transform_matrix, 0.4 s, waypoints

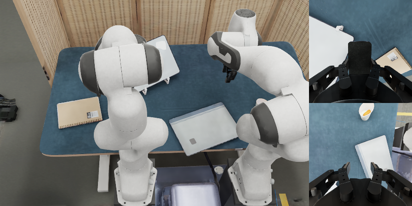R 342 -152 270, 0 0 -100, -100 -4 0, 53. L 407 309 158, 20 24 -95, -84 54 -4, 51. Camera -523 176 1251, 59 -1 -81, -1 -100 0
right matrix: 0.039 -0.999 0.004 0.342 -0.999 -0.039 -0.001 -0.152 0.001 -0.004 -1.000 0.270; gripper: 0.053
left matrix: -0.505 -0.840 0.198 0.407 -0.805 0.541 0.242 0.309 -0.311 -0.038 -0.950 0.158; gripper: 0.051

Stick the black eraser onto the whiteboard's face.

right matrix: 0.039 -0.999 0.003 0.342 -0.999 -0.039 0.000 -0.152 0.001 -0.003 -1.000 0.270; gripper: 0.052
left matrix: -0.627 -0.656 0.420 0.468 -0.569 0.754 0.329 0.215 -0.532 -0.032 -0.846 0.179; gripper: 0.011
